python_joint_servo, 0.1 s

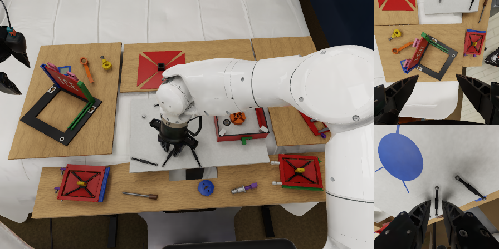R joints 23 -89 -42 -85 -131 3 -55, 333 76 53, -21 15 -97, -54 -84 -1, 23. L joints -45 -56 82 -53 -59 -13 -80, 478 447 249, 0 0 -100, -100 -2 0, 83. Camera 89 34 735, 44 -2 -90, -4 -100 0
right.servo_j([0.395, -1.546, -0.738, -1.484, -2.286, 0.059, -0.957])
right.gripper.move(0.023)
left.servo_j([-0.779, -0.976, 1.439, -0.922, -1.036, -0.229, -1.404])
left.gripper.move(0.083)

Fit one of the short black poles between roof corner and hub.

right.servo_j([0.384, -1.552, -0.742, -1.485, -2.290, 0.053, -0.945])
right.gripper.move(0.019)
